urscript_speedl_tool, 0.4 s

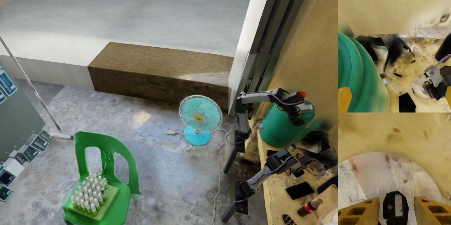R 907 1304 651, 52 83 22, 39 1 -92, 35. L 835 924 821, 81 56 -17, -22 2 -98, 94. Camera 1328, 0 73 69, 100 0 0

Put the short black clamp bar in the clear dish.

speedl(in_tool([0.077, -0.030, -0.086, 0.13, 0.01, -0.20]), a=5) # right
rq_move(164) # right
speedl(in_tool([0.000, 0.000, 0.000, 0.00, 0.00, 0.00]), a=5) # left
rq_move(0) # left
